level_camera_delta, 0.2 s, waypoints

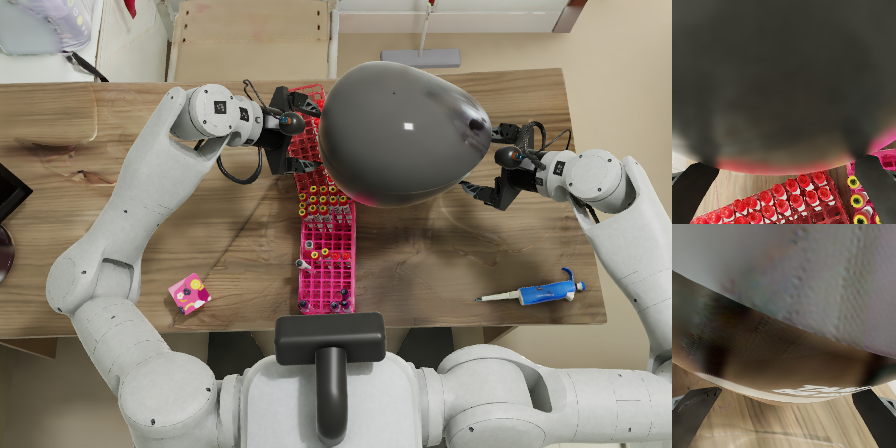R 239 1026 490, -63 64 45, 35 -28 89, 82. L -29 1009 525, 69 69 19, -4 30 -95, 82. Camera 1268, 0 94 34, 100 0 0

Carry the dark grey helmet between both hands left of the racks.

R469489491501492503500 L499486490501503497500
